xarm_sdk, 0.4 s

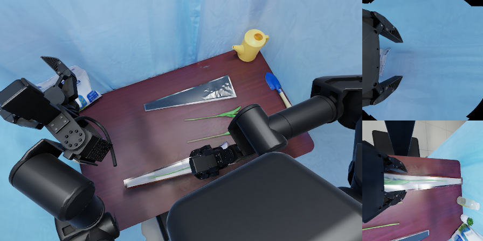R 177 -23 83, 5 47 -88, 100 -9 1, 62. L 487 293 470, 89 45 -5, 45 -89 0, 108. Camera 155 40 836, 26 -10 -96, -36 -93 0
right.set_servo_cartesian([177.0, -23.0, 83.0, 179.5, -28.3, 85.1])
right.set_gripper_position(490)
left.set_servo_cartesian([487.3, 293.4, 470.2, -178.6, -87.0, 25.3])
left.set_gripper_position(850)

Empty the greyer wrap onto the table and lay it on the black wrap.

right.set_servo_cartesian([176.7, -23.9, 82.0, 179.7, -28.1, 84.7])
right.set_gripper_position(404)
left.set_servo_cartesian([487.2, 293.5, 470.2, -178.4, -87.0, 25.3])
